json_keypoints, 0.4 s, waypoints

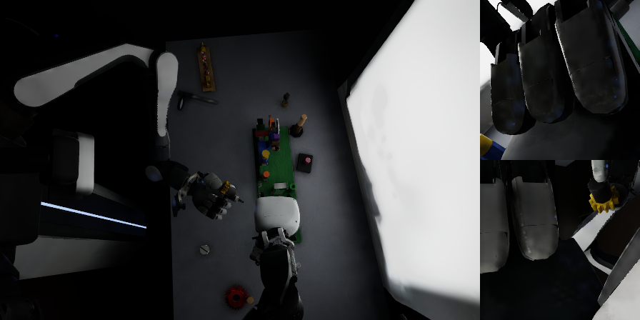R 416 -102 179, -46 2 -89, -30 -95 13, 89, tips 28 131 70, 31 14 79, 22 72 5, 35 72 -11, 50 70 -24. L 338 -5 201, 67 24 71, 68 -59 -44, 34, tips 36 -101 73, 37 -41 74, 19 -71 12, 34 -70 -2, 41 -78 -26. Camera 358 -130 866, 3 29 -96, 99 -11 0
{"right": {"points": [471.3, -104.9, 285.1, 432.1, -50.6, 171.6, 400.0, -153.7, 185.7], "thumb": [27.6, 131.1, 69.7], "index": [31.5, 13.8, 78.8], "middle": [21.9, 72.2, 4.6], "ring": [35.0, 72.3, -10.7], "little": [50.5, 69.7, -23.7]}, "left": {"points": [258.2, -34.0, 116.0, 356.4, -21.3, 188.9, 320.0, 10.6, 212.5], "thumb": [36.2, -100.9, 72.7], "index": [37.0, -41.0, 74.0], "middle": [19.4, -70.6, 11.9], "ring": [34.3, -70.1, -2.3], "little": [41.0, -78.0, -26.3]}}

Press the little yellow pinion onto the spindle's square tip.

{"right": {"points": [490.2, -99.4, 280.8, 419.5, -40.2, 198.5, 393.7, -93.2, 203.9], "thumb": [32.3, 107.3, 70.4], "index": [34.8, 36.3, 76.8]}, "left": {"points": [258.1, -34.0, 116.0, 344.9, -11.3, 196.4, 331.3, 0.5, 205.2], "thumb": [36.2, -101.0, 72.8]}}
